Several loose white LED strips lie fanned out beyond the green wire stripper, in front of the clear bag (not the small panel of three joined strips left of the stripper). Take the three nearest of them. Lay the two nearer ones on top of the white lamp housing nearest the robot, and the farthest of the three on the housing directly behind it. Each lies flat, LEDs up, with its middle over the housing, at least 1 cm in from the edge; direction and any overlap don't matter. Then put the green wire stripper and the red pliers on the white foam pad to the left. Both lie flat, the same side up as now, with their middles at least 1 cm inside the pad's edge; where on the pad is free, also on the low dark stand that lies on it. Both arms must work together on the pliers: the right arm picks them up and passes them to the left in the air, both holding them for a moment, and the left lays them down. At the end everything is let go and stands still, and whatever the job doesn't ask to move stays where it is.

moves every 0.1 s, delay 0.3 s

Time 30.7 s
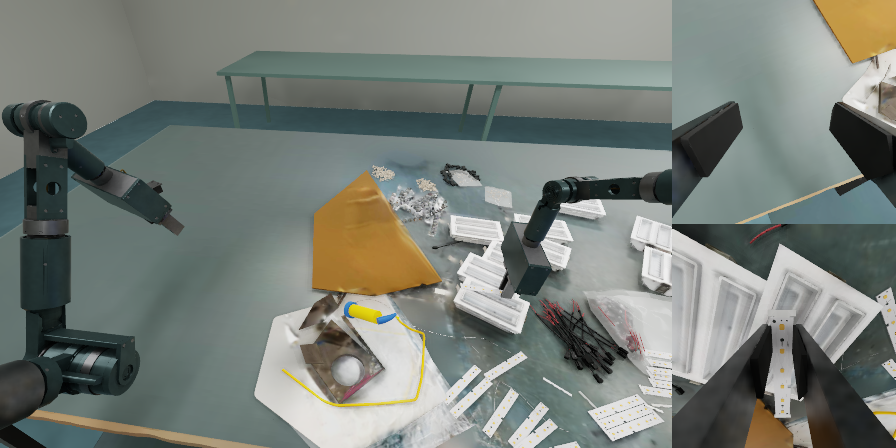C537 R606655383499600500480500402015e628534316 L410605389521590537587500451072e401608313 E500537

R504506499
R502505499
R501503499500500500514
R501500500500500500510
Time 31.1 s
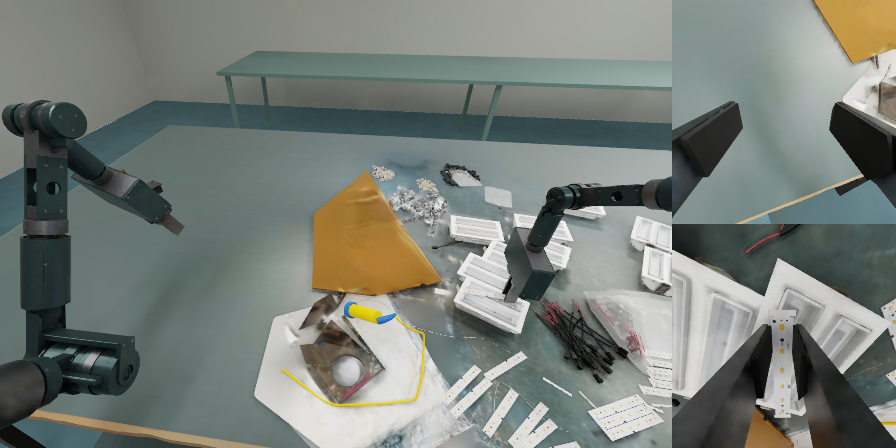C537 R609658382499600500480500402015e629536316 L410605389521590537587499451072e401608313 E500537

hold
hold
hold
hold
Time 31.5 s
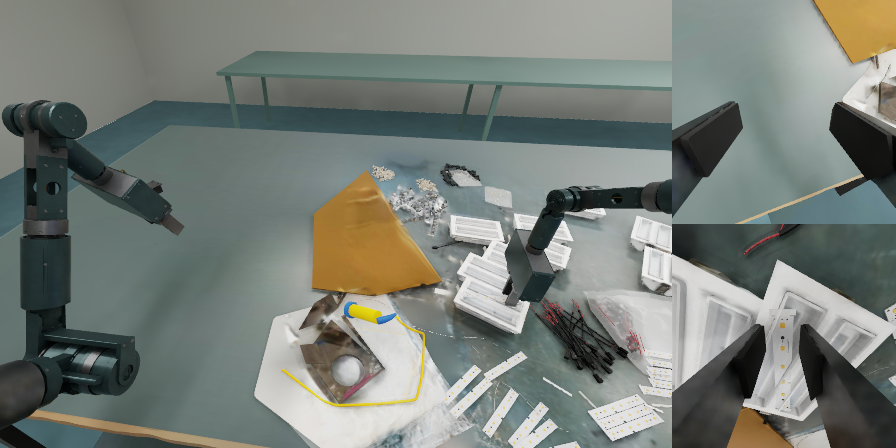C537 R609659382499600500480500402026e630536316 L410605389521590537587500451072e401608313 E500537

R500494499
R500488500
R500480500500500500505
R500473500500500500505
R501483501
R501495501
hold
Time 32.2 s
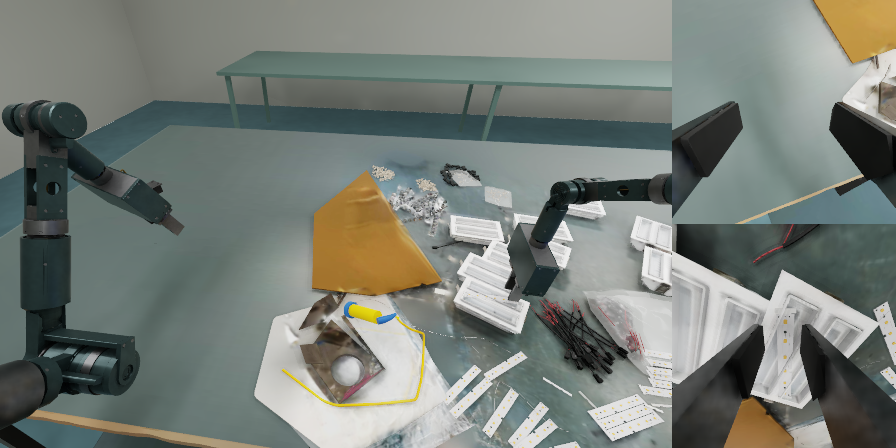C537 R610651383500600500480500402030e630533315 L410605389521590537587499451072e401608313 E500537

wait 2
R510500497e505498497
R539502489501500498500e521494489
R571504475501500496500e539490477
R591507457500500497500e552488465
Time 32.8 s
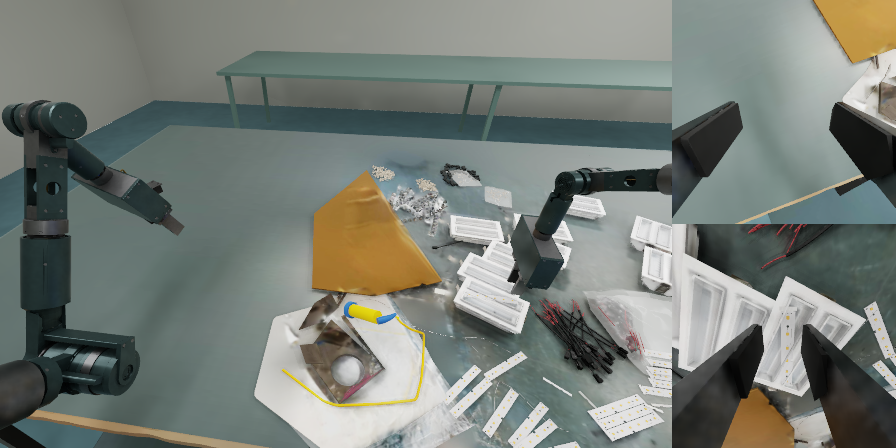C537 R611650383499600500479500402030e634530312 L410605389521590537587500451072e401608313 E500537

R596510442e558488454
R588516428e559492446
R570520422499500501500e553498443
R548520427499499503500e544502446
